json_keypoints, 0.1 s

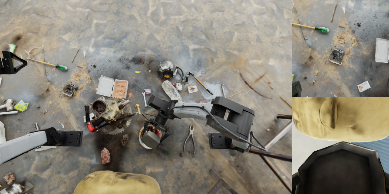R 9 -27 174, -88 46 -13, -46 -89 4, 85. L 274 485 440, 47 0 -88, 0 -100 0, 98. Camera 60 6 850, 24 0 -97, 2 -100 1
{"right": {"points": [114.4, -81.5, 189.7, 33.2, 19.7, 171.9, -15.6, -73.4, 175.6]}, "left": {"points": [217.6, 485.2, 545.7, 274.2, 425.9, 440.0, 274.8, 544.1, 440.1]}}

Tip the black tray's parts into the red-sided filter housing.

{"right": {"points": [115.0, -79.8, 192.5, 29.2, 13.8, 176.5, -11.5, -65.6, 178.9]}}
